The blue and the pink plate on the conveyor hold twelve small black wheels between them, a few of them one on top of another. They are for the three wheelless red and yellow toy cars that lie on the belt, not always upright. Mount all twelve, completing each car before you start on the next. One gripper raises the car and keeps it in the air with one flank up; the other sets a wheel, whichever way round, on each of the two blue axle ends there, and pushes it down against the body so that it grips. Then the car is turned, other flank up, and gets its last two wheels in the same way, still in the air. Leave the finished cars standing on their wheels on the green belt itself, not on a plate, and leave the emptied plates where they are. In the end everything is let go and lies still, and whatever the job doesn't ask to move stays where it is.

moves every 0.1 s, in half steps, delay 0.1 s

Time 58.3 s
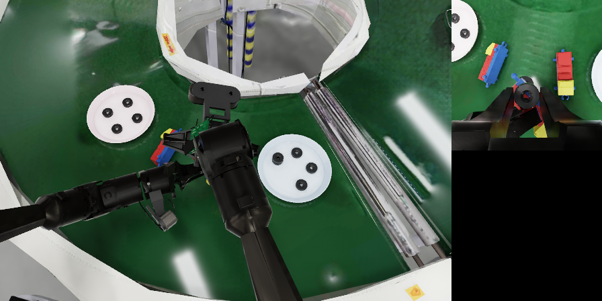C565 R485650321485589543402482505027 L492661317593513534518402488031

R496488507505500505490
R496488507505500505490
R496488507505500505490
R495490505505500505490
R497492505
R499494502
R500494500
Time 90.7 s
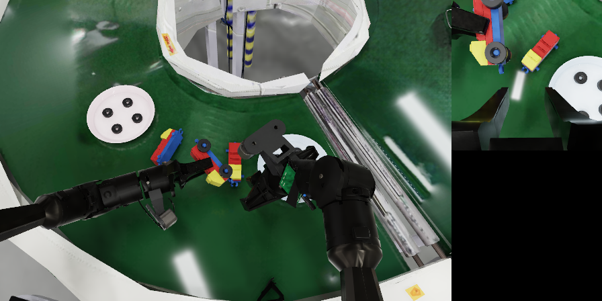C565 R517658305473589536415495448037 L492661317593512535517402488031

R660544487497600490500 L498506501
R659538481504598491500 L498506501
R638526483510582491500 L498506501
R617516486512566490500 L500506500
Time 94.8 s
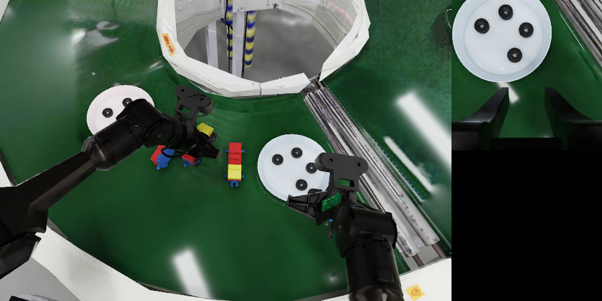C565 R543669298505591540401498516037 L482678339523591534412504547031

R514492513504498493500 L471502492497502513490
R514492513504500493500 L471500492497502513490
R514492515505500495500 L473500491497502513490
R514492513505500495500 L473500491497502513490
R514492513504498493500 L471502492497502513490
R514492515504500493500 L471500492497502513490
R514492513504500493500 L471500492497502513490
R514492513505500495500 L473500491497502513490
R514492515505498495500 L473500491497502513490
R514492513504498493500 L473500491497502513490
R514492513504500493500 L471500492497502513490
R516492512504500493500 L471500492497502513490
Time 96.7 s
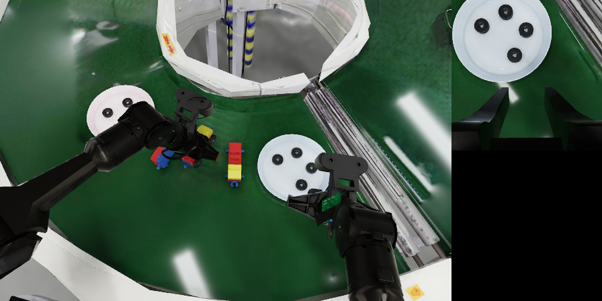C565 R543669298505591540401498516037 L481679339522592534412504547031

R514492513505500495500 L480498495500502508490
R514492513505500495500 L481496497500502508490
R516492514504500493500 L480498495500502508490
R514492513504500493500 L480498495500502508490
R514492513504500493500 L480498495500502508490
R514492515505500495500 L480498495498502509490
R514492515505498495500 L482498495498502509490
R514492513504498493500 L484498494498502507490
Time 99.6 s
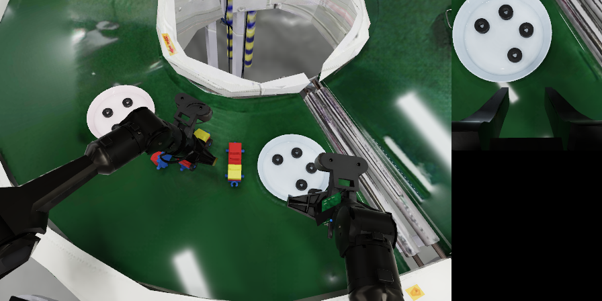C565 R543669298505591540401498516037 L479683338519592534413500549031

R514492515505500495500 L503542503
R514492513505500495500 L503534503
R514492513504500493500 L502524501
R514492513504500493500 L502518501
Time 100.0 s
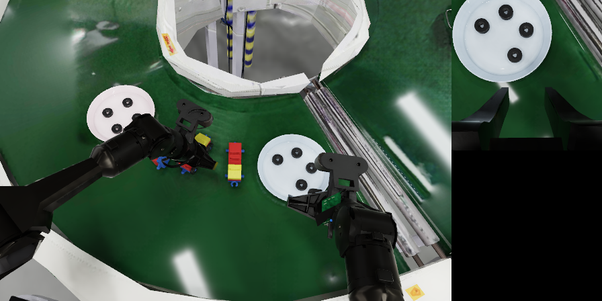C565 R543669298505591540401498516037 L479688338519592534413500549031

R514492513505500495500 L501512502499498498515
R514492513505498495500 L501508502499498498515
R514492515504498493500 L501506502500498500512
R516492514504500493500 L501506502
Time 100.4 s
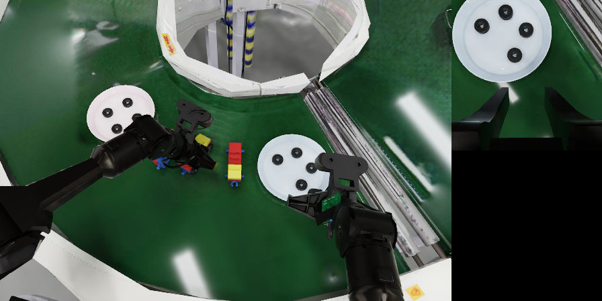C565 R543669298505591540401498516037 L479689339519592534413500549044

R516492512504500493500 L501504502
R514492513505500495500 L502502499
R514492513505500495500 L498478494496498499500
R514492513504500493500 L494454487492498502500
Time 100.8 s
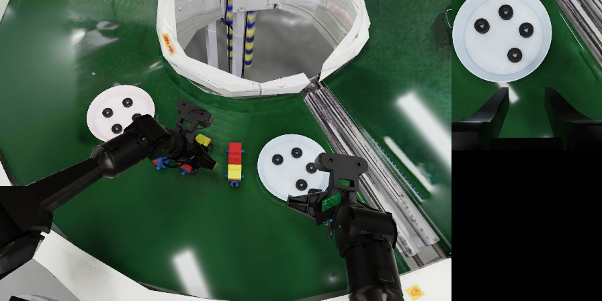C565 R543669298505591540401498516037 L479688339519592535413500549044

R514492513504500493500 L498430486494498502500
R514492515505500495500 L506420486
R514492513505498495500 L547442489507468494505
R514492513504498493500 L589466490514440492505
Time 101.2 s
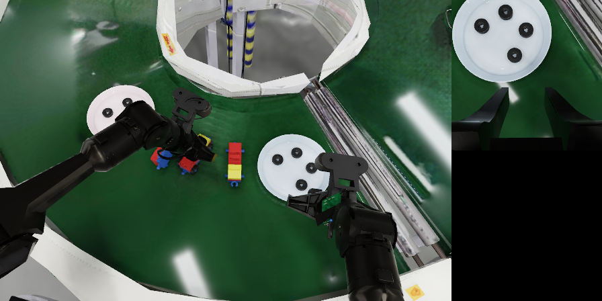C565 R543669298505591540401498516037 L479676339518592535412499547045

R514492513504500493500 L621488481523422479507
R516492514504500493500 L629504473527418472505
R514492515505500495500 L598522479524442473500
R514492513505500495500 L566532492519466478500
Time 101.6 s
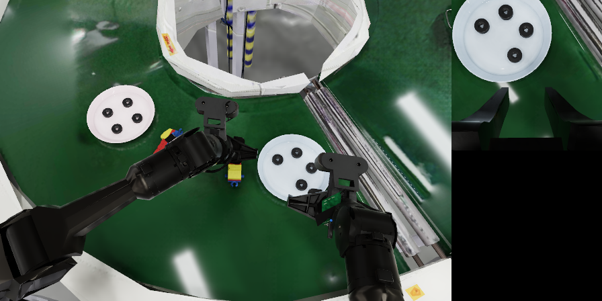C565 R543669298505591540401498516037 L498673335512585551401507511053

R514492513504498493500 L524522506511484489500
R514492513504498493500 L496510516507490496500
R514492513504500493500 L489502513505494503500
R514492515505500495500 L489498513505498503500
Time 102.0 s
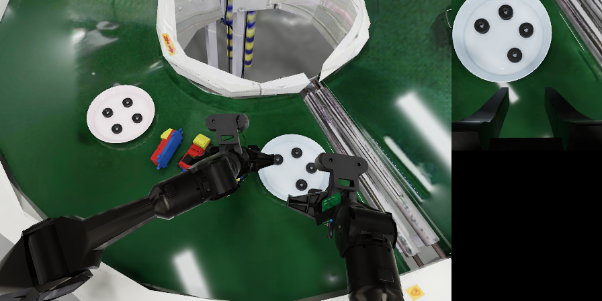C565 R543669298505591540401498516037 L504676334512582556401514501053

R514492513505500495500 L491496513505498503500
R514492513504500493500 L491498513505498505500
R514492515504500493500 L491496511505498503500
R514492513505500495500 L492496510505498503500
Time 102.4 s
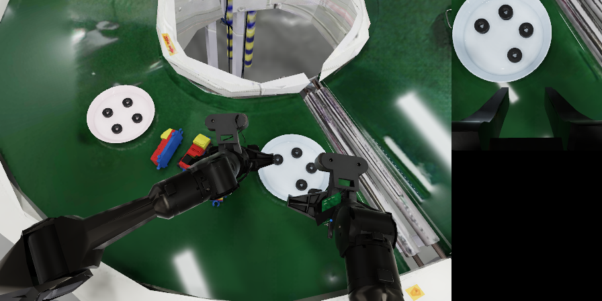C565 R543669298505591540401498516037 L504676334512582556401514500053

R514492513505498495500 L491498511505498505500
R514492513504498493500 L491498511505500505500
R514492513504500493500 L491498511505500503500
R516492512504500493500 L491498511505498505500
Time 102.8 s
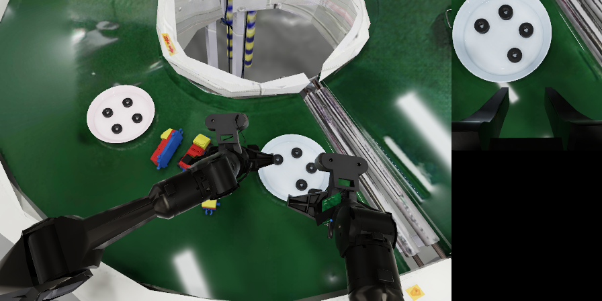C565 R543669298505591540401498516037 L504676334512582556401514500053

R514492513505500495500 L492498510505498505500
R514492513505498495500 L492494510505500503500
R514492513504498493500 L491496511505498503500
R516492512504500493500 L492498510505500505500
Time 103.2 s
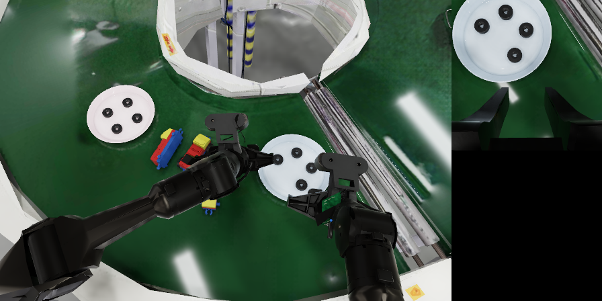C565 R543669298505591540401498516037 L504676334512582556401514500053

R516492512504500493500 L492498510505500505500
R514492515505500495500 L492498510505498505500
R514492513505500495500 L492498510505500505500
R514492513504500493500 L492498510505500503500
R514492513504500493500 L491498511505498505500
R514492513505500495500 L492498510505500505500
R514492513505500495500 L492498510505500505500
R514492513504498493500 L492498510505500505500
R514492513504498493500 L492498510505500505500
R514492513504500493500 L473500485499502511500
R514492513505500495500 L456500460492506517500
R514492513505500495500 L448500446487506520500
R514492513504498493500 L446498440486508518500
R514492515504500493500 L450500439486508516500
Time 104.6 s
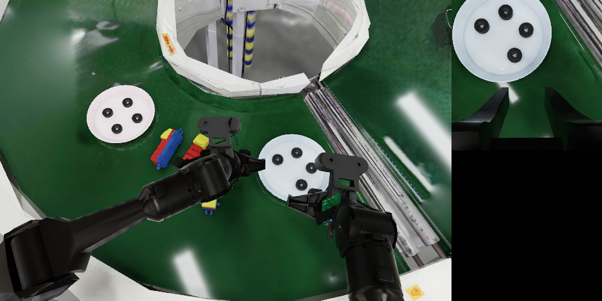C565 R543669298505591540401498516037 L498676329508585552400508502053

R514492513504500493500 L455506444487508514500
R514492513505500495500 L460508453489506513500
R514492513505498495500 L466510460491506513500
R514492513504498493500 L473512470491504511500
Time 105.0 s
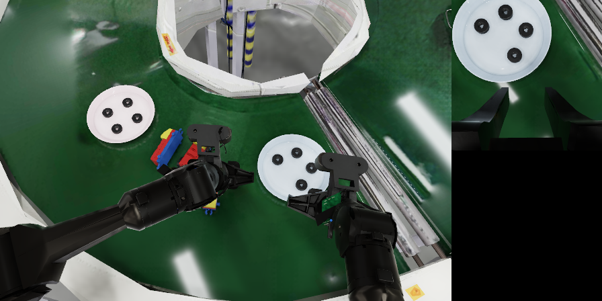C565 R543669298505591540401498516037 L491674321506588547400503506053

R514492515504500493500 L485520477494504508500
R516492512504500493500 L493528483497504503500
R514492513505500495500 L496532487
R514492513505498495500 L503530489
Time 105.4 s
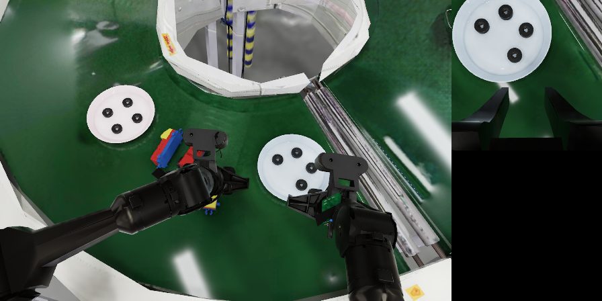C565 R543669298505591540401498516037 L489675319505589545400502508053

R514492513504498493500 L496524495
R514492513504500493500 L489520499500498506500
R516492512504500493500 L485520500498498507500
R514492513505500495500 L488516501500498506500
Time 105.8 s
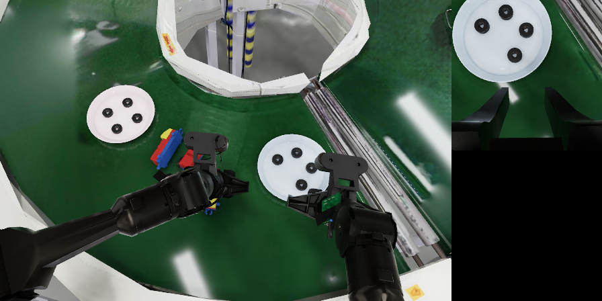C565 R543669298505591540401498516037 L490677318506589544400503509053

R514492513505500495500 L488514501500498506500
R514492515504500493500 L489514499500498506500
R514492513504500493500 L489514499500498506500
R514492513505500495500 L489516499500498506500
R514492513505498495500 L488514501500498506500
R514492513504498493500 L488514501500498506500
R514492513504500493500 L490514501500498506500
R516492512504500493500 L489514499500498506500
R514492513505500495500 L490514501500498506500
R514492515505500495500 L490514501500498506500
R514492513504498493500 L490514501500498506500
R514492513504498493500 L490514501500498506500
R514492513504500493500 L490514501500498506500
R514492513505500495500 L489514499500498506500
R514492513505500495500 L491514498
R514492513504498493500 L493512498
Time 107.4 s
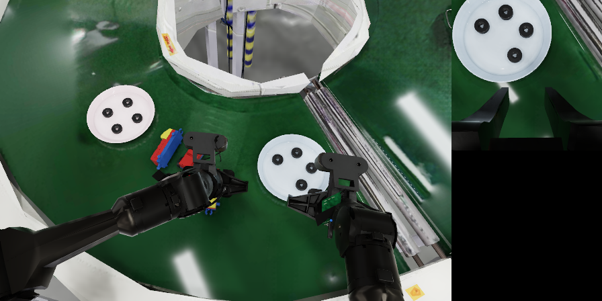C565 R543669298505591540401498516037 L489677318505589545400501508053

R514492513504500493500 L495510497
R514492513504500493500 L497510497
R514492513505500495500 L497510497
R514492513505498495500 L497510497
R514492513504498493500 L497510497
R516492512504500493500 L497510497
R516494512504500493500 L497510497
R514492513505500495500 L497510497
R514492513505500495500 L497508497
R514492513504500493500 L498504499
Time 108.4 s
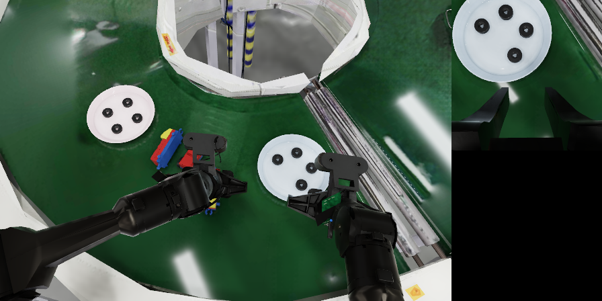C565 R543669298505591540401498516037 L488678318504589545400500508053

R514492513504500493500
R514492513505500495500
R514492513505498495500
R514492513504498493500
R516492514504500493500
R514492513504500493500
R514492513505500495500
R514492513505500495500
R514492513504498493500 L502512499
R514492513504498493500 L502524499
R514492513504500493500 L504536499
R514492513505500495500 L506538500
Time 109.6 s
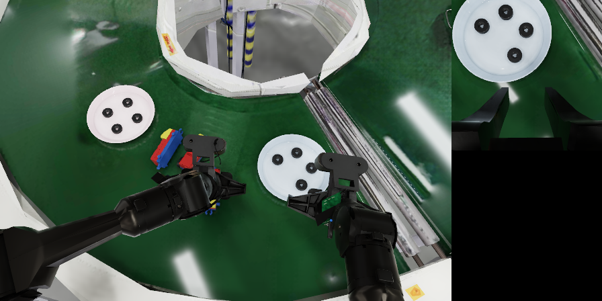C565 R543669298505591540401498516037 L487681318502590544400498508053

R514492513505500495500 L508524500
R514492513504498493500 L508520500
R514492513504500493500 L508518500
R514492513504500493500 L508520500
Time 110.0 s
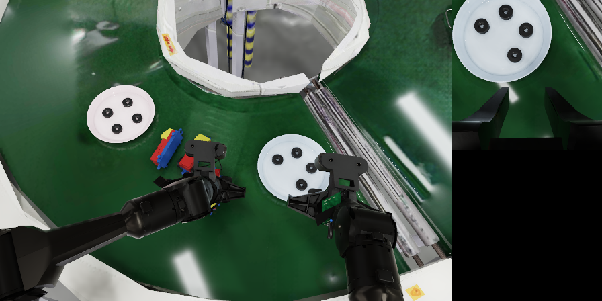C565 R543669298505591540401498516037 L487686318502590544400498508053

R514492513505500495500 L506516500
R514492513505498495500 L506514500
R514494513504498493500 L506514500
R514492513504500493500 L506516500
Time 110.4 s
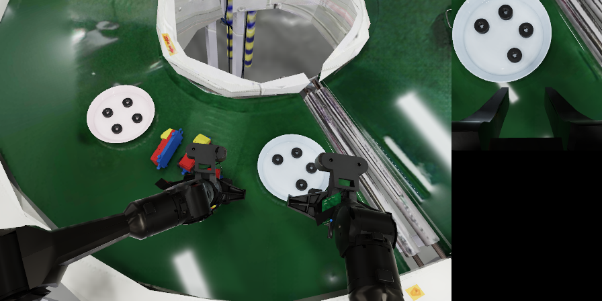C565 R543669298505591540401498516037 L488688318502590544400498508053

R514492515504500493500 L506516500
R514492513505500495500 L506510500
R514492513505500495500 L506504500
R514492513504498493500 L504500501
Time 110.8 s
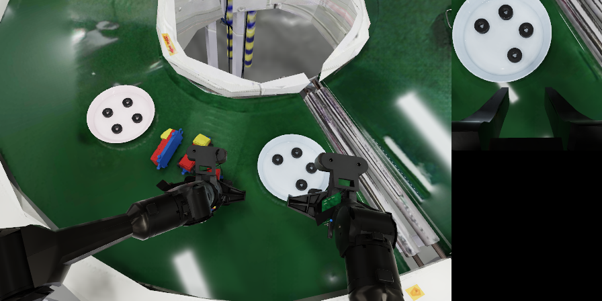C565 R543669298505591540401498516037 L488691318502590545400498508053

R514492513504498493500 L504500501
R514492513504500493500
R514492513505500495500
R514492513505500495500
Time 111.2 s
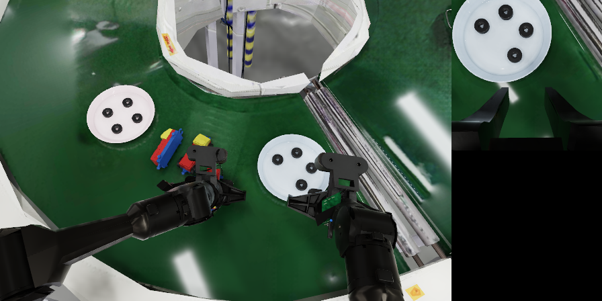C565 R543669298505591540401498516037 L488691318503589545400499508053

R514492513504498493500
R514492513504500493500
R514492513504500493500
R514492513505500495500
R514494513505498495500
R514492513504498493500
R506508529498486494500 L500498500498500499460
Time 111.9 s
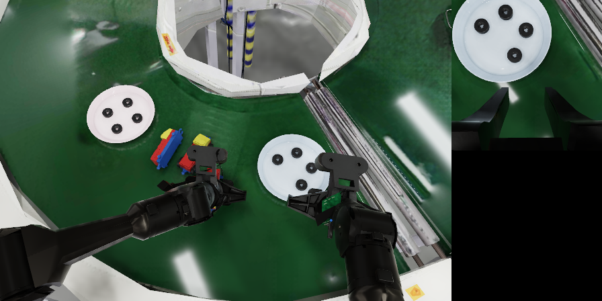C565 R543669298505591540401498516037 L488691318503589545400499508053

R496524547490474494500 L500498500498500499460
R486546568484454494500 L500498500499500498462
R480564578479444493500 L500498500500500500470
R482568571484444494500 L500498500498500501470
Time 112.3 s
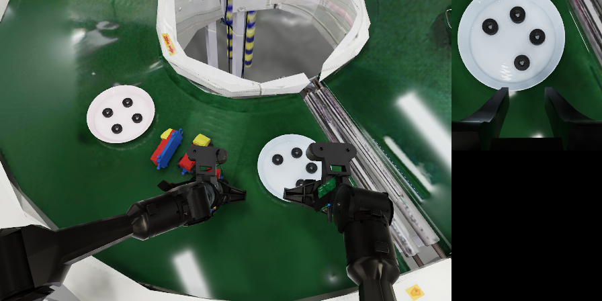C565 R541673305499594535400499500037 L488691318503589545400500508031

R485564558488450495500 L500496500498500499470
R495548541497468497500 L500496500
R502534531505486495500
R509512516505496495500 L497472497
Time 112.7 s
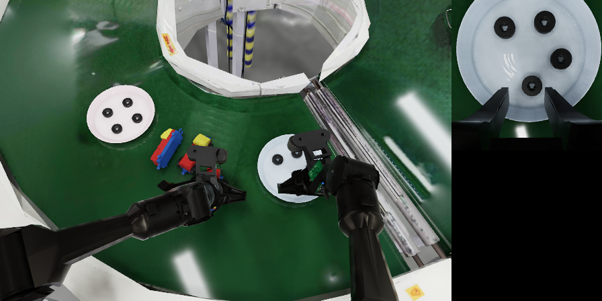C565 R539684313491596528403498476037 L488691318503589545400499508031

R513498509503498495500 L494448493496498501490
R509496502 L495426495
R508496500 L498412499
R509494502 L515408537511498480490
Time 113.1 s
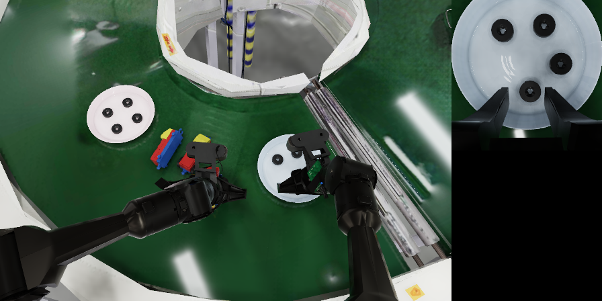C565 R539686314492595529403499475037 L488685317502590543400499507031

R509496502 L528408573524498460490
R509496502 L540416593531500440490
R509494502 L543424604534500428490
R509494502 L542430584530506421490
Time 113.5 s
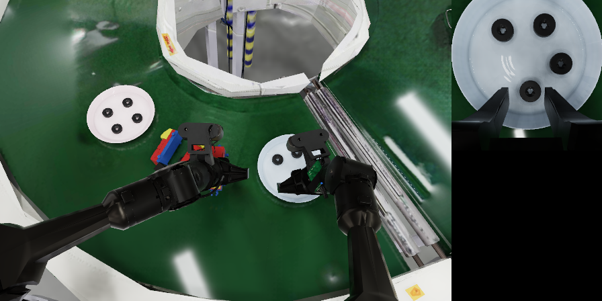C565 R539686314492595529403499475037 L492673327520583552402518507031

R509496502 L543426565527512416490
R509494502 L542428532517520412490
R509494502 L540428510510526410490
R509494502 L532442479500532409490
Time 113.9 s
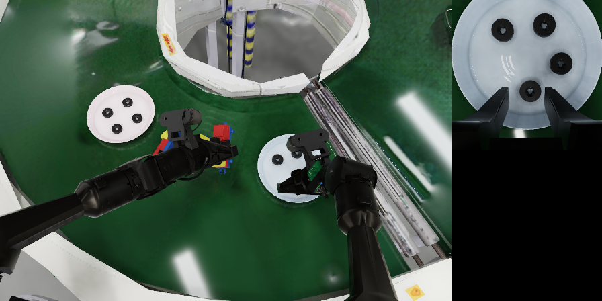C565 R539686314492595529403499475037 L496668337551563559417554515031

R509494502 L525454454487536408490
R509494502 L509452427477540411490
R509496502 L495444414469538411490
R506498500 L489440422469532424490
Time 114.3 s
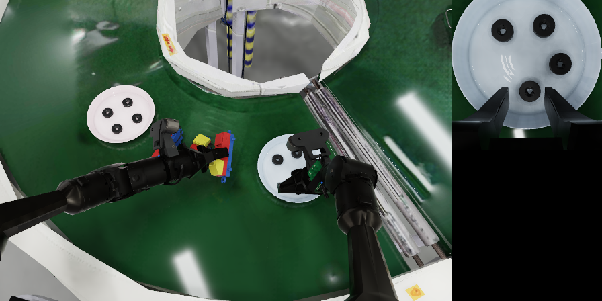C565 R540685314492595529403499475037 L497668329581540542449584520031

R506498500 L484438436472524435490
R504500501 L493440469485512454490
L500446494495502468490
L505452509500496477490
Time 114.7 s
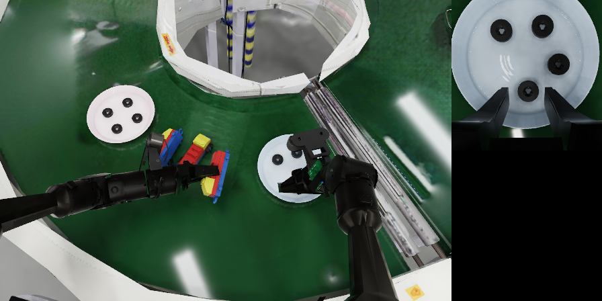C565 R540685314493595529403500474037 L495665317593524526472595511031

L504456513500496479490
L502456516500496479490
L502456516500496479490
L504456513500496479490
L504456513500496479490
L504456513500496479490
L504456513500496479490
L504456513500496479490
L504460513499496482490
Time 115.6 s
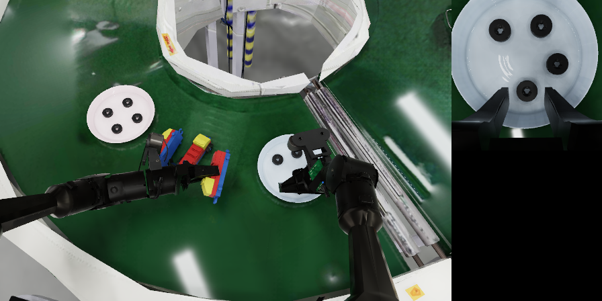C565 R540685314493596529403500474037 L495664317594522526474596511031

L503470512500496485490
L502480508502498491490
L501486504500500494490
L503488503
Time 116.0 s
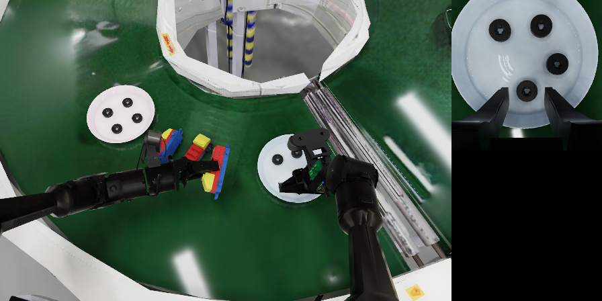C565 R540685314493596529403500474037 L495661319594518528479597510031

L502490501
L502490501
L502490501
L502490501
L502490501
L502490501
L502490501
L501494502
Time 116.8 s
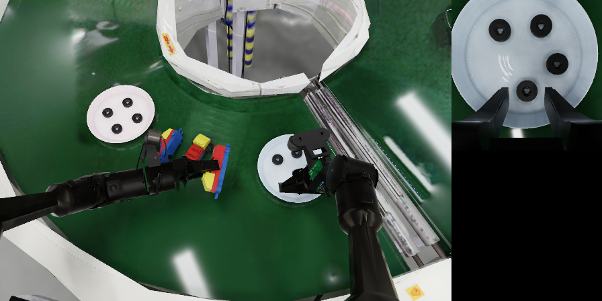C565 R540685314493596529403500474037 L495660319595516528480597511031

hold
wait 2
R500508500
R500518500
R500516500
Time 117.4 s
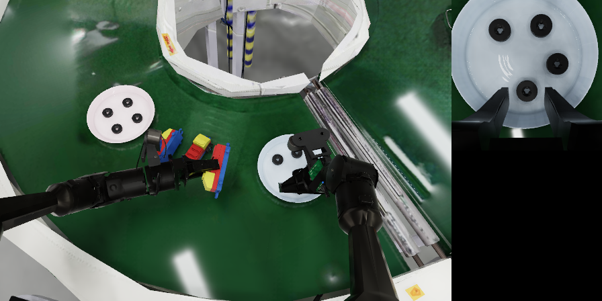C565 R541685314493596529403500474037 L495659319595516527481598511031

R500520500
R499522498
R499524498
R499524498
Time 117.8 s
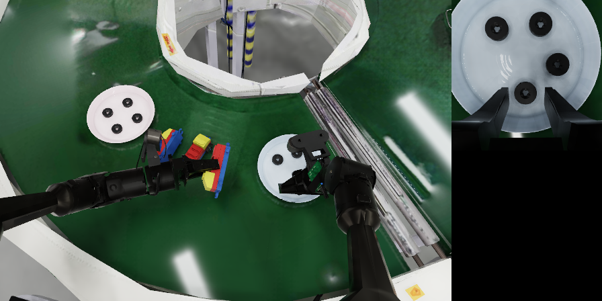C565 R541688314493596529403501474037 L495659319595516528481598511031

R498524499
R498522499
R498516499
R498510499
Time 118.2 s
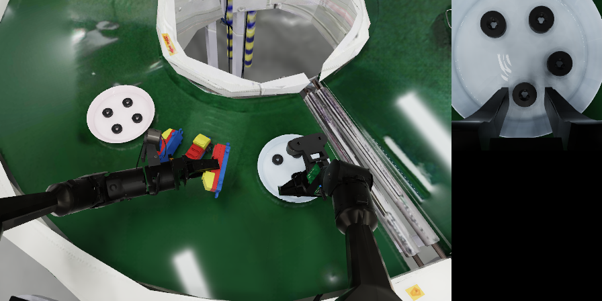C565 R541691314493596529403501474037 L495659319595516528481598511031

R498506499
R498506499
R498506499
R498506499
R498504499
R495504497
R497504497
R498504499
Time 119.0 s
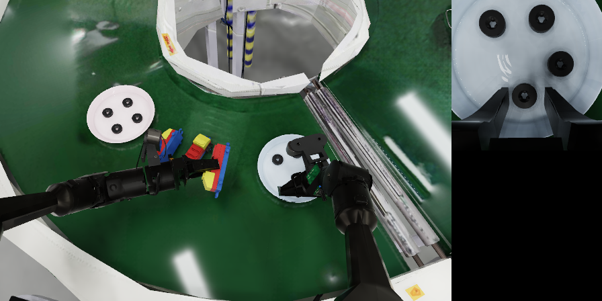C565 R541692314493596529403501474037 L495659319595516528481598511031

hold
hold
hold
hold
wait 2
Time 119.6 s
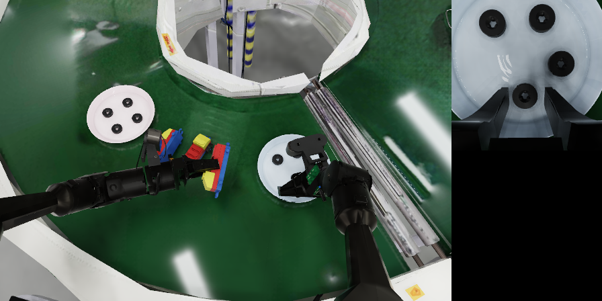C565 R541692314493595529403501474037 L495659319595516528481598511031

hold
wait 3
R499500498502502499463
R499498498502502499463
R498496501500500500474
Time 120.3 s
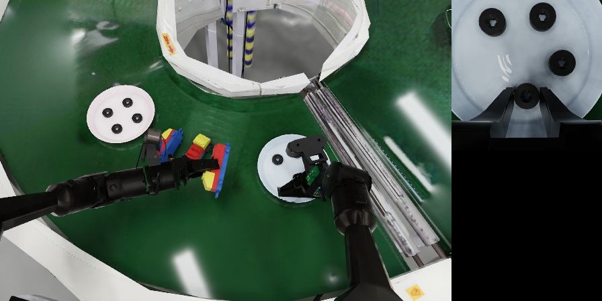C565 R541692314493595529403501475027 L495659319595516528481598511031

R498496501500500500474
R498496501500500500474
R498496501
R499472496
R500450492498500499490
R491422496
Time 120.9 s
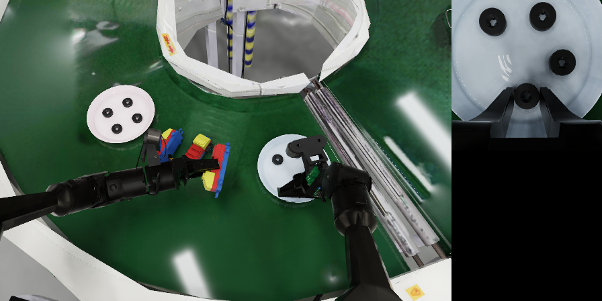C565 R541692314493596529403500475027 L495659319595516528481598511031

R482400503
R448390514505508503490
R415388522508516508490
R392388522511522511490
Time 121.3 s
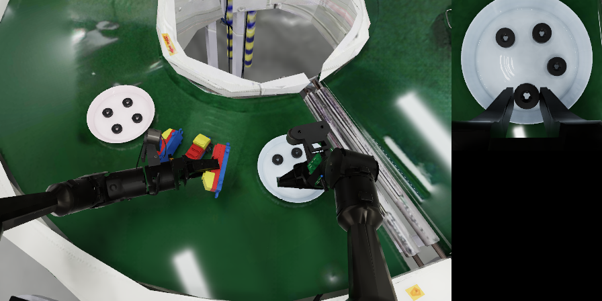C565 R537678315493595529403500478027 L495659319595516528481598511031

R386386517512524513490
R388386508513524515490
R390384501513526517490
R395382494514526519490
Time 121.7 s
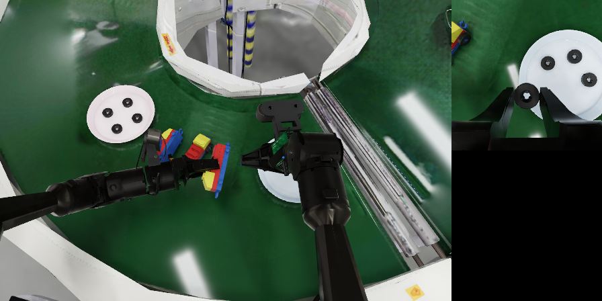C565 R517662319490593535401493490027 L495659319595516528481598511031

R395382488514526519490
R415416499516522519490
R430452511519518516490
R460494521515510508490
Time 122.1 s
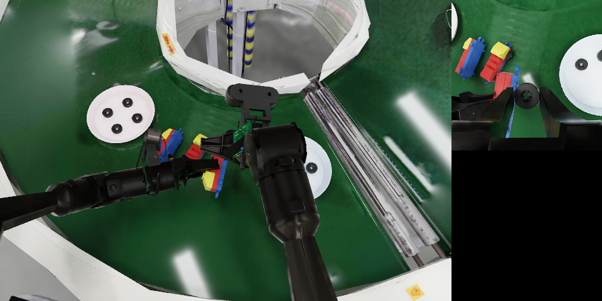C565 R500648318485590541401483502027 L495659319595516528481598511031

R480520526511506501490
R496512516506502498490
R502502508
R504492505
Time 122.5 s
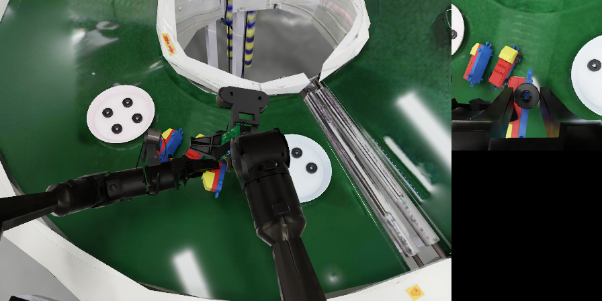C565 R496651320485589543402481505027 L495659319595516528481598511031

R502490508
R502488508506502498490
R502486508506502500490
R502486508506502500490
R502486508506502498490
R503486510506502498490
R502486508506500498490
